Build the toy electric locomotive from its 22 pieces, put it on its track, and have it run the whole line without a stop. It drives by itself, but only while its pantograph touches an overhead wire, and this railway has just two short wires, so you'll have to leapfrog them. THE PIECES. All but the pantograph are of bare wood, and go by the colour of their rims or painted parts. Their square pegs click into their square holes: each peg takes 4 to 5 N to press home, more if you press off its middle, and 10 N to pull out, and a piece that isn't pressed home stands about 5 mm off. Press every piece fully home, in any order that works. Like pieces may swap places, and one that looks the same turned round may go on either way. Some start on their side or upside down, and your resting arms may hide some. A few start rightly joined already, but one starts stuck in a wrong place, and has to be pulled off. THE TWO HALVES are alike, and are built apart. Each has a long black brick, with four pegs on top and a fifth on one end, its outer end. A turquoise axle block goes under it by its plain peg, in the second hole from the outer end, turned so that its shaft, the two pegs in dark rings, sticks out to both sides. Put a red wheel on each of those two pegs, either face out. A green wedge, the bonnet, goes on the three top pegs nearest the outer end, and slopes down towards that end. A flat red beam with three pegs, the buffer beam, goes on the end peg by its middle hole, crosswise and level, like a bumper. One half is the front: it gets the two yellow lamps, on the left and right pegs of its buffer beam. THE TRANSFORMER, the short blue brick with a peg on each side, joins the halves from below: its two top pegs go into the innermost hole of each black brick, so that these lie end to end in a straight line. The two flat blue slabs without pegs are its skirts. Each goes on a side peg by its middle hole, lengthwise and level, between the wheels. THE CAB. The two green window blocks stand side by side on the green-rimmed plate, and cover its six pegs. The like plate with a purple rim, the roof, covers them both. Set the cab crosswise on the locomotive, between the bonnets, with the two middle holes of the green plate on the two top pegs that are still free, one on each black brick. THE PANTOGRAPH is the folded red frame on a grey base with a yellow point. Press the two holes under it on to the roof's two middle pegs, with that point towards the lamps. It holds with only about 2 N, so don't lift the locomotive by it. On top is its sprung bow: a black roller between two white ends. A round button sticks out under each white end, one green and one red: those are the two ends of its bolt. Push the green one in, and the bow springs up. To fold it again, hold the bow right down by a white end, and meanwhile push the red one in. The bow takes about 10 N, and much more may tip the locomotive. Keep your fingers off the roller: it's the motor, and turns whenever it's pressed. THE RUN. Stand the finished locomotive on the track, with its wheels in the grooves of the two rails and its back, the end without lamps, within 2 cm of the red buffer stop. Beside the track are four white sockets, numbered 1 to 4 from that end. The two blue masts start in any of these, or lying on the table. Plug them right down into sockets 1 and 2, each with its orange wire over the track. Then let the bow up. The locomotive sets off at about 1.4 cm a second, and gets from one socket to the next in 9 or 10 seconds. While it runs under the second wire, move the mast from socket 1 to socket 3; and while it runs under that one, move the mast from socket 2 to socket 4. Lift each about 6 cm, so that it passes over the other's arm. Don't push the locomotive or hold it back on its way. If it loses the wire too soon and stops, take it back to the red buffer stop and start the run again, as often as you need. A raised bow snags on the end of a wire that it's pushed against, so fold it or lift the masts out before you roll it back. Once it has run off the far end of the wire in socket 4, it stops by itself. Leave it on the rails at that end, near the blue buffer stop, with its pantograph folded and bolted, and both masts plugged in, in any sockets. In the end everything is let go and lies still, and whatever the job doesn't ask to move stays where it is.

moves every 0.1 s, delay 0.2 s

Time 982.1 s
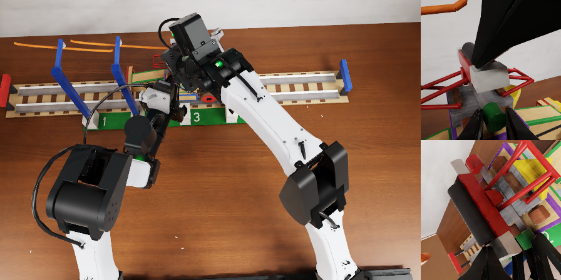C569 R478674368457572554550569447000 L479684366535493593594501465019

R506562491492500494500
R507557490493500495500
R507559489488500492500
R507560489484500488500
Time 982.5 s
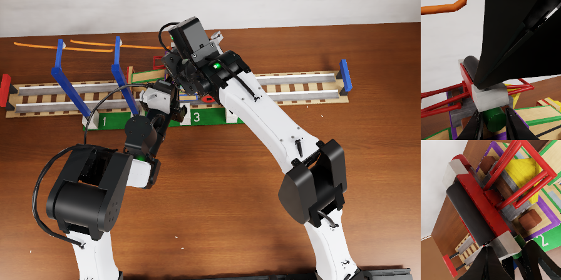C569 R478678369457572554550569448000 L479684366535493594594501465019

R507561490482500487500 L500500499500502500500
R505563491481500486500 L500500499500503500500
R505563491485500489500 L500500499500504500500
R506563490489500492500 L500500499500506501500
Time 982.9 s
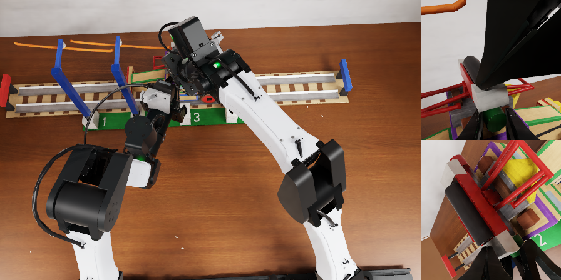C569 R478678368459575552551566446000 L479684366535493594594501465019

R509578486487500491500 L500500497500510501500
R509578486486500490500 L501500497500509501500
R509575487485500489500 L501500497500508501500
R509575487484500488500 L501500497500506501500
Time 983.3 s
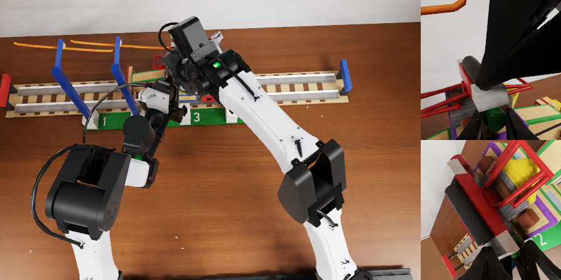C569 R478678368458573553550568447000 L479684366538493592593502462019

R509575487484500488500 L501500498500505501500
R509575487484500488500 L501500498500504500500
R509575487484500488500 L501500498500504500500
R509575487484500488500 L501500498500504500500
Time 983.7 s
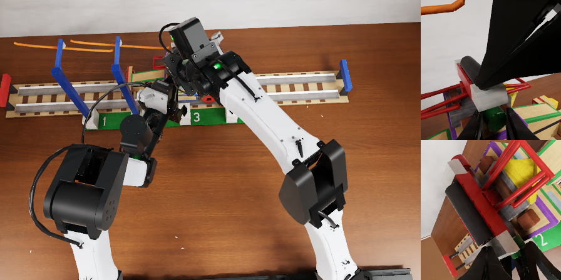C569 R478678368458573554550568447000 L479684366540493591592502460019

R509575487484500488500 L501500498500504501500
R509575487484500488500 L501500498500504501500
R509575487484500488500 L501500498500504500500
R509575487484500488500 L501500498500504500500
R509575487484500488500 L501500498500504500500
R509575487484500488500 L501500498500504501500
R500500500500500500500 L500500500500500500500
hold
R501505499
R501509499
R501510499
R501514499497500498500
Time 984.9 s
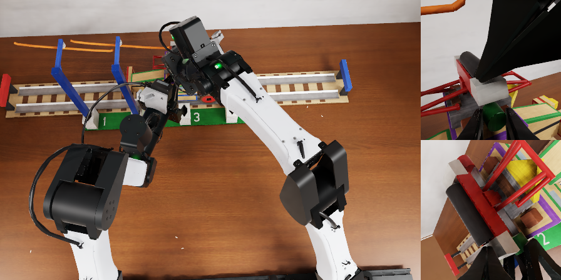C569 R478676368457572554550569448000 L479684366540493591592502460019

R501516499497500498500
R501518499497500497500
R501519499496500497500
R501521499496500497500
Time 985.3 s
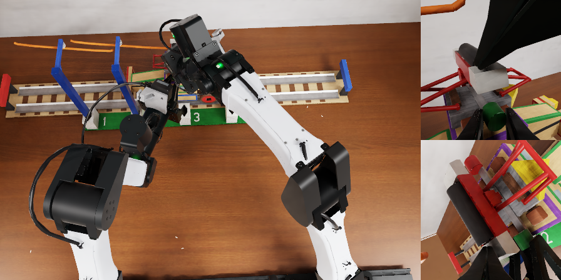C569 R478674368456571555549570449000 L479684366540493591592502460019

R501522499496500497500
R501522499496500497500
R501523499495500496500
R501524499495500496500
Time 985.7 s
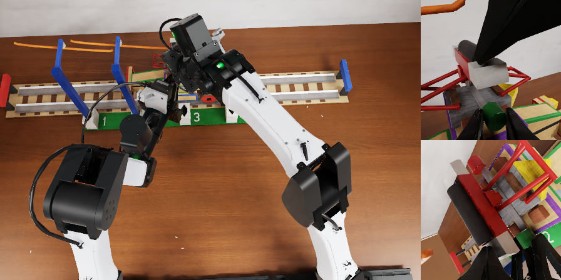C569 R478673368456570556549571449000 L479684366540493591592502460019

R501523500495500497500
R501524499495500497500
R500524499495500497500
R504524499495500496500 L503500500
R508523498495500496500 L506500500
R514521498494500495500 L512500500
R521521499493499495500 L517500501
R530520499492499494500 L526500502
R535519500492498494500 L532500503
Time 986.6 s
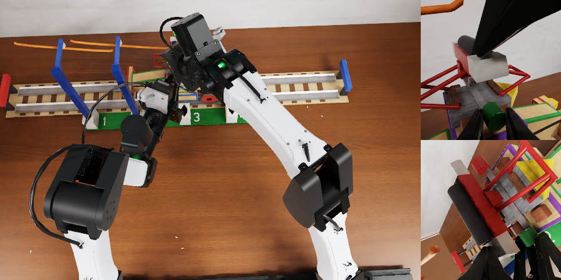C569 R479672368456570556549571449000 L480684366540493592592502460019

R539518500492498494500 L536500504
R541517500491497494500 L538500504
R542517500491497493500 L539500504
R542515500492497494500 L538500503
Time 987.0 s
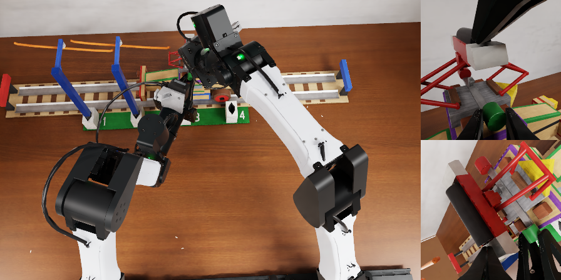C569 R489670369457573553550568447000 L490684366540493591592502460019

R528515500494497495500 L525500503
R525514500494497495500 L522500503
R524513500494497495500 L522500503
R524513500494498495500 L522500503
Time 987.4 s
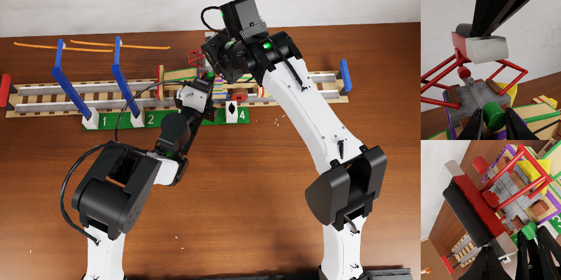C569 R500669369458576550553565445000 L501684367540493591592502460019

R522514501495498496500 L521500502
R519513501496498496500 L517500502
R517513500496498496500 L515500502
R515512500496499496500 L514500502
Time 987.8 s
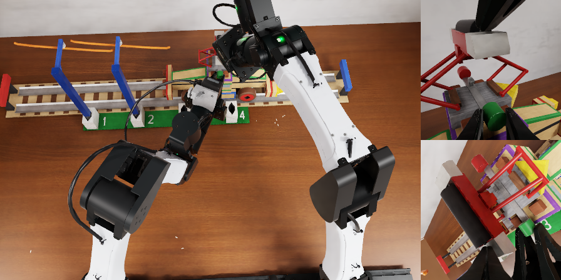C569 R506668369459578547555562444000 L507684368540493591592502460019

R512512500496499496500 L511500502
R511512500496499497500 L510500502
R512512500496499497500 L510500502
R513513500495499497500 L511500501
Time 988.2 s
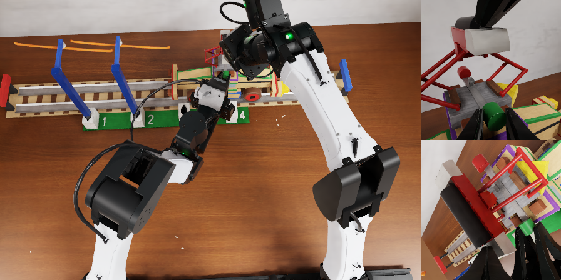C569 R510668369460579547556561444000 L510684368540493591592502460019

R512513500495499497500 L510500501
R509514501496499497500 L508500501
R506516501496500497500 L505500502
R506517501496500496500 L504500501
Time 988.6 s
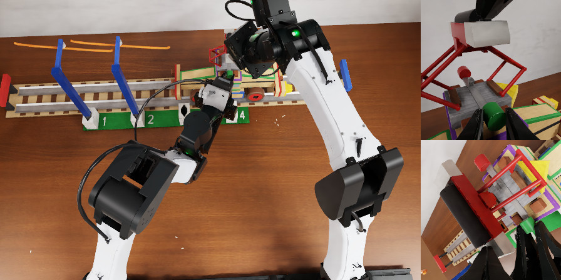C569 R512666369459579546556561445000 L512684368540493591592502460019

R505517501496500497500 L504500501
R505517501496500497500 L504500501
R505517500496500497500 L504500501
R505517500496500497500 L504500501
R505517500495500497500 L504500501
R505517500495500497500 L503500501
R503517500496500497500
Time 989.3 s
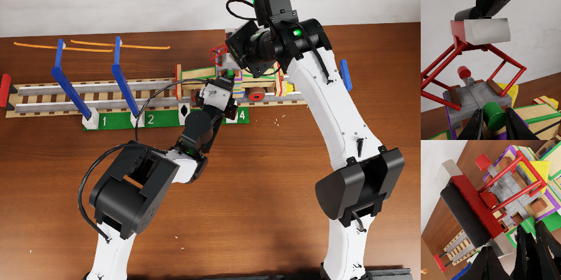C569 R513666370459579546557561445000 L513684368540493591592502460019

R502518500496500497500
R502518500496500497500
R502518500496500497500
R503532498493500495500
R504545497490501493500
R505554496488501492500
R505559495486501490500
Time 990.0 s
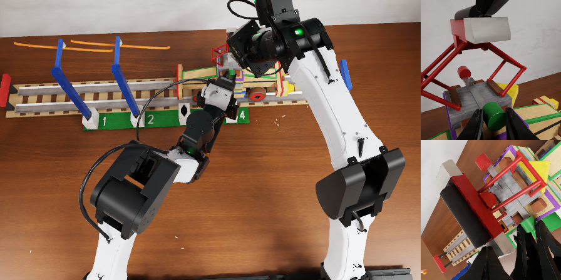C569 R513666370460579546557561445000 L513684368540493592592502460019

R505561495488501492500
R505563494490501493500
R506563493488501492500
R506559492486501490500
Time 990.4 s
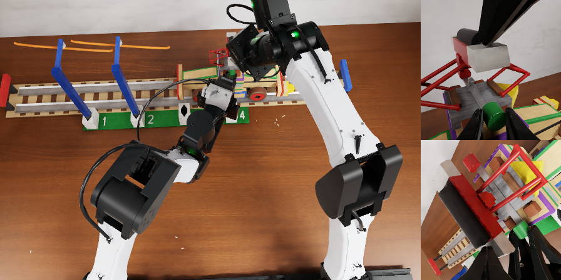C569 R513671370461581544557559443000 L514684368540493592592502460019

R506556492485501489500
R506557492484500488500
R505555491486500491500
R505553491489500493500
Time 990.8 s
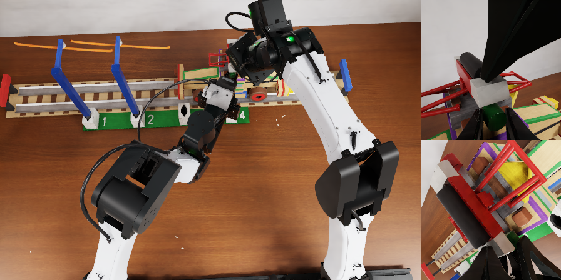C569 R514677370463583542558556441000 L514684368540493591592502460019

R505556489490500494500
R506558489490500495500
R506559489487500492500
R506559489483500490500
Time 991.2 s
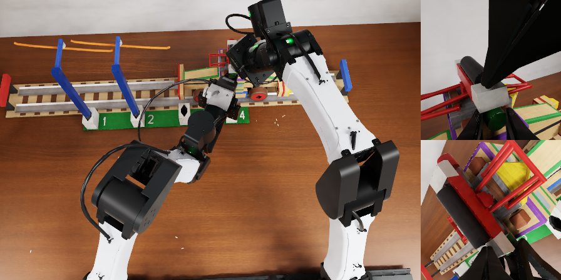C569 R514678370463582543558557442000 L514684368540493591592502460019

R506560489481500489500
R506560489481500488500
R506560489484500490500 L499501498500496500500
R506560489487500492500 L499501496499492499500
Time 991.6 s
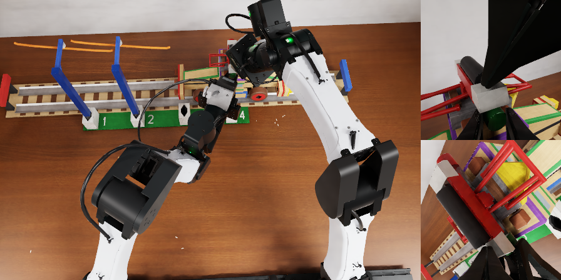C569 R514678370463583542558556441000 L514684368540493591592502460019

R506560488489500493500 L499501494499489499500
R507558489490501494500 L497501493499486498500
R506558490487501492500 L497501494499488499500
R506557490484501490500 L497501496499492499500
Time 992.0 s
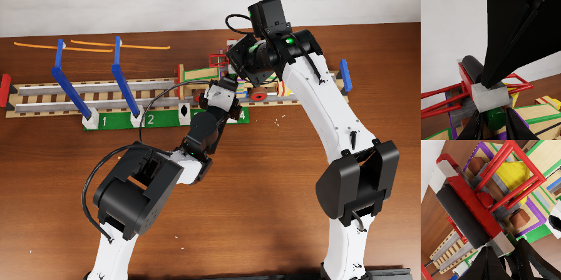C569 R514678369463582543558557442000 L514684368536493593593502464019

R506559489482501489500 L497501497500495499500
R506559490482500488500 L497500498500496499500
R504547492486500490500 L497501499500497499500
R503538494489500493500 L497500499
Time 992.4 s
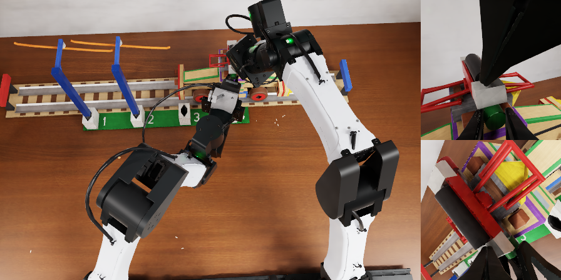C569 R514678369463583542559555441000 L515684367531494595595502469018

R502536494490500494500 L497500499
R501529495491500494500 L498500499
R501523495492500494500 L498500499
R500519496493500495500 L498500498
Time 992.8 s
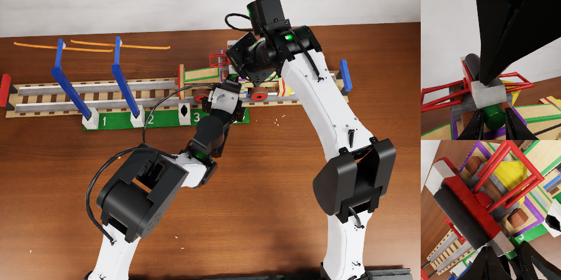C569 R515678369464584540559554440000 L515684367531494595595502469018

R499517497494500496500 L498500498
R498517499495499497500 L498501499
R497514499495499497500 L498500499
R497511500496499497500 L498500498
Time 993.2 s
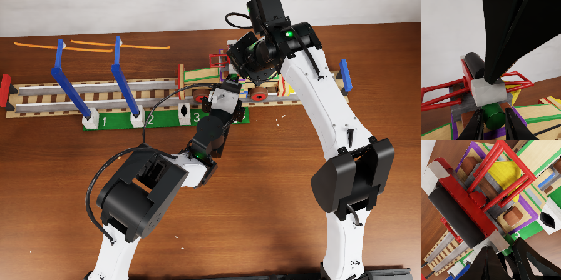C569 R515677369466586538560551438000 L515684367531494595595502469018

R496508500497499498500 L498501498
R496505501 L498501499
R495504501 L498500499
R494504502 L498501498
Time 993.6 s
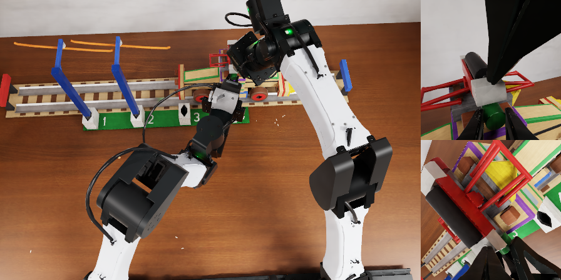C569 R516677368467587536561549437000 L515684367531494595595502469018

R494504503 L498501498
R494504503 L498501499
R494504503 L498501498
R494504503 L498500499
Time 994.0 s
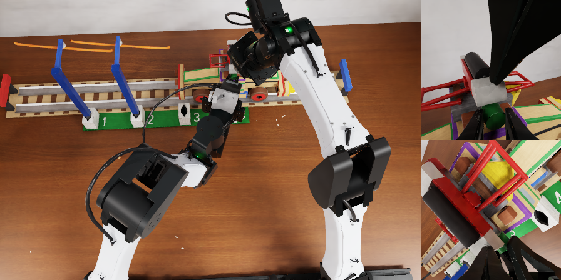C569 R516677368468588535561548437000 L515684367531494595595502469018

R494504503 L498500499
R494504502 L498500499
R495504501 L498500498
R497504501 L498500498
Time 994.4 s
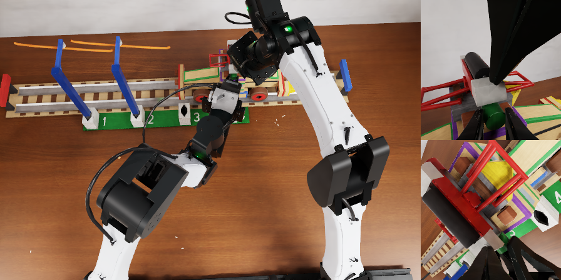C569 R516677368468588535561547436000 L515684367531494595595502470018

R498504501 L498500499
R498504501 L498500499
R497504501 L498500499
R497504501 L498501499
R498504501 L498500499
R498504501 L497501499
R498504501 L497500499
R498504501 L497501499
R498504501 L497501499
R498504501 L497501499
R498504501 L497501499
R498504501 L498501499
R498504500 L498501499
R499504500 L497501500
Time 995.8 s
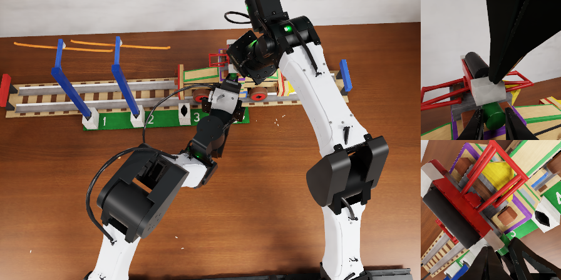C569 R516677368468588535561547437000 L514684367530494595595502470018

R499504500 L498501500
R499504500
R499504500
R499501500501500501500 L498501499499500500514
R499498500 L499501499499500500510
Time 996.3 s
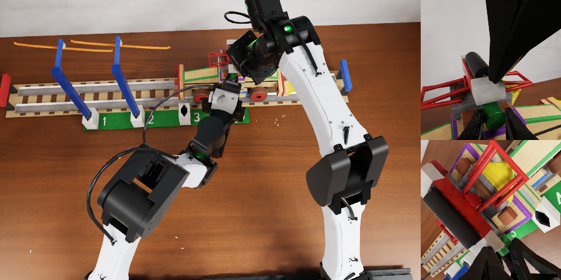C569 R516677369468588535561547437000 L514684366529493595596502471018

R499492499502500503500 L499501496499500500505
R499485498503500504500 L500502492
R498475497506500506500 L498502486
R497465496508499508500 L497501481
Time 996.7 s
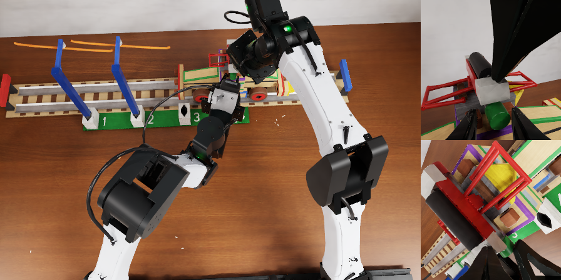C569 R516677369468588536561548437000 L513684366527493596596502473028

R497456494510499510500 L496498474
R498446494512499513500 L497491470501503499500
R503440496513499514500 L498482472502503498472
R507434497513500514500 L499479477502502498472
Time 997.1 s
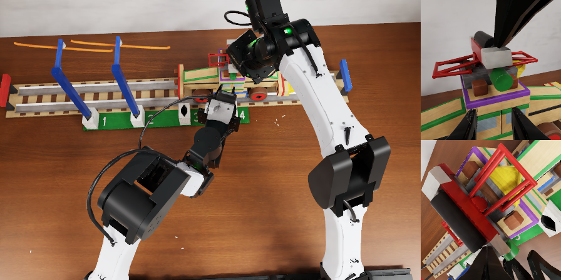C569 R515677370467586539560551439000 L511689361527496596596502474028

R518436502511500512500 L502471486502502499492
R525440506510500510500 L505464493
R531442510513499510500 L506458498
R533449514516498509500 L507453500503502498500
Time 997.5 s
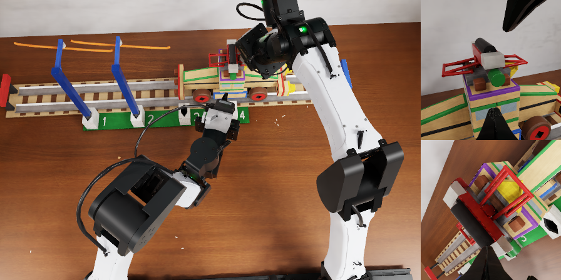C569 R521671372464583543556556439000 L510685355527496596596502473000

R531457510516497508500 L509449502504502497500
R531460503517496507500 L509442502504502497500
R532458498518496506500 L507437500504503497500
R533451495521496506500 L506432499505503496500
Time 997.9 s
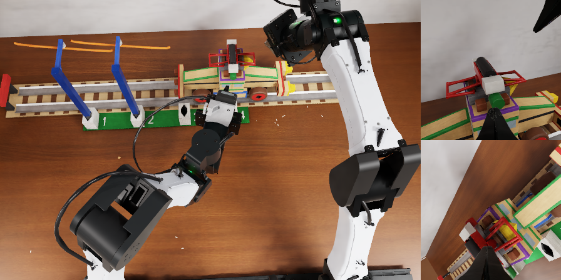C569 R535668379464578551552562441000 L511676355526498596596503474000

R519449492518496506500 L505445499506503495500
R519455489517495505500 L504449497505502496500
R522461489517495504500 L502453496503502498500
R521464488516496504500 L501452495503502498500
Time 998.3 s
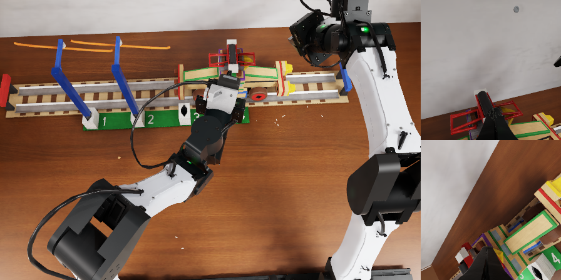C569 R548667382465572560550569447000 L511663356527497596596503474000

R522473488513497503500 L495445498505502497500
R517480488511496503500 L489448502504501498500
R511481489510495503500 L489456503503502499500
R508488490507495503500 L478460509502500500500
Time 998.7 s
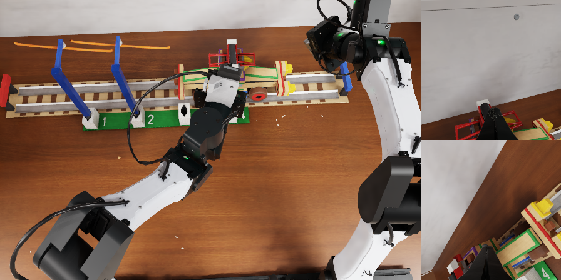C569 R558670381466568565549572451000 L511655356526499596596504474000

R504492491506495504500 L472463512501500502500
R503499491504495504500 L468463515501500502500
R499491493504496504500 L479464509503502501500
R499496494503496504500 L479467508502503501500
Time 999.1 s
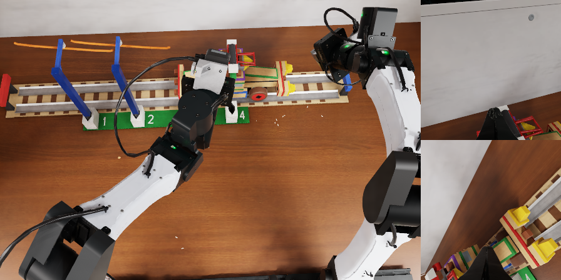C569 R563679380467570564550570449000 L502650360522503598597506478000

R499504494501496505500 L475472509500503502500
R502517493498496505500 L466472513500501503500
R501511495499497505500 L475471508502502501500
R499507495501497505500 L476471506502503501500
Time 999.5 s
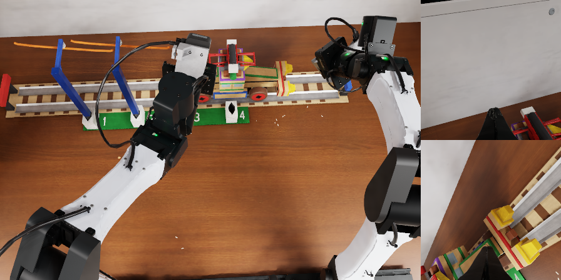C569 R565686378467572560549568446000 L492647365518509598598509481000

R498503495502497506500 L472475506500503502500
R499506494501497506500 L464475509500501503500
R499502495501497506500 L474473505502502501500
R498500496502497505500 L475473503502503501500
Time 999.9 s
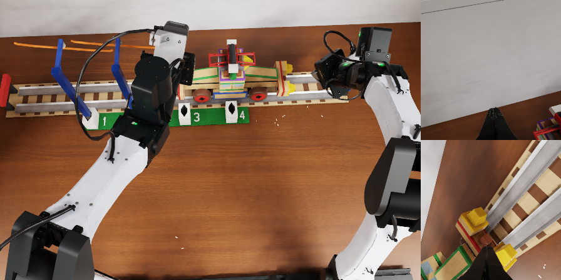C569 R567696375466576556548565441000 L481647369515515598598511484000

R497496497503496505500 L472476502500503501500
R497498496502497506500 L463476503499502502500
R496494497503497506500 L474473501
R496491498504497505500 L475472498502503500500
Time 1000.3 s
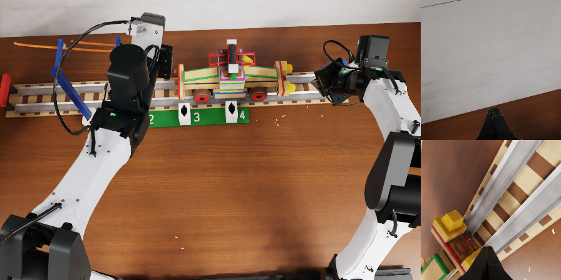C569 R569702373466579552548562437000 L469648373511521597598513486000

R495488500505497505500 L472475497500503500500
R495488500505497505500 L463476497499501500500
R495487500504497505500 L473473497
R495485501505497505500 L476473494502503500500
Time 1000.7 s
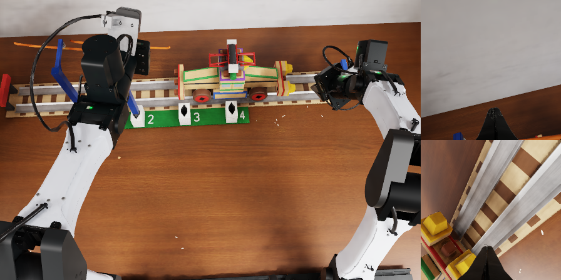C569 R569706372465580549547560436000 L457648374507526596598514489000

R495482502506497505500 L473475492500503500500
R495480502506497505500 L464475491499502500500
R494480502506497505500 L474472493
R494480502506497505500 L476472491502503499500
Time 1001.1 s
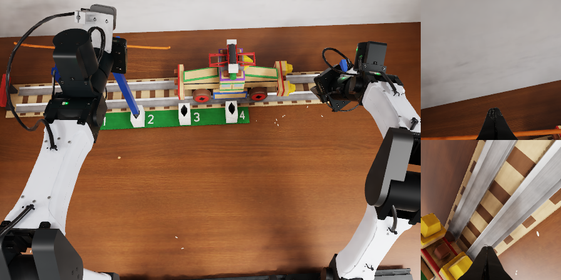C569 R570708371465580549547560435000 L446648374504532595599513491000

R494480502506497505500 L474475488500503499500
R494480502506497506500 L465475485500501498500
R494480502506498506500 L475472488502502499500
R494480502506498505500 L478473486502503499500
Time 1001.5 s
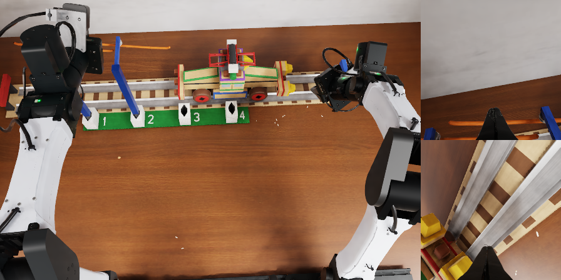C569 R570708371465580549548560435000 L433648372501538593599512494000

R494481502506498505500 L477473483502503498500
R494480503506498505500 L468474480501501498500
R494479503506498505500 L478472484502502498500
R494479503506498505500 L481471483503503498500
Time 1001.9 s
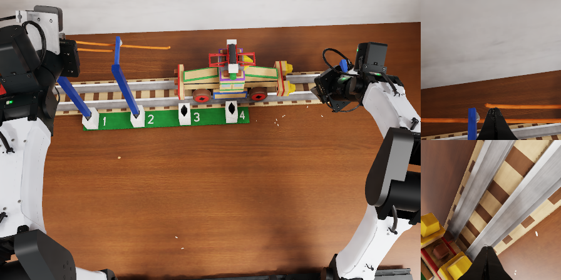C569 R570708371465580548547560435000 L422648368499542591600509497000

R494479503506498505500 L479472480502503497500
R494479503506498505500 L472474476501502497500
R494479503506498505500 L471474475502501497500
R495480503505498504500 L473478475502502497500
